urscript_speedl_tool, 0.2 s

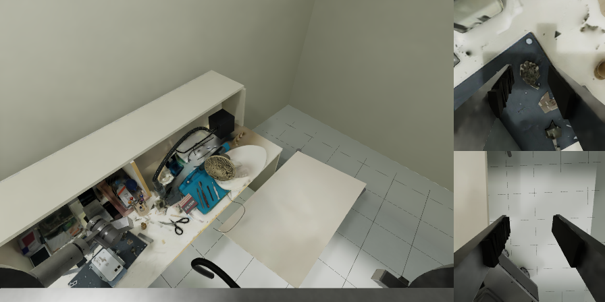R 623 982 151, 24 94 25, 72 0 -69, 46. L -527 1073 401, -11 97 24, 91 0 41, 37. Base. Camera 1114, 0 75 66, 100 0 0

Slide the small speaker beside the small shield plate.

speedl(in_tool([0.000, 0.000, 0.000, 0.00, 0.00, 0.00]), a=5) # right
rq_move(137) # right
speedl(in_tool([0.009, 0.000, -0.035, 0.00, 0.00, 0.00]), a=5) # left
rq_move(162) # left
set_base([0.000, 0.000, 0.00])
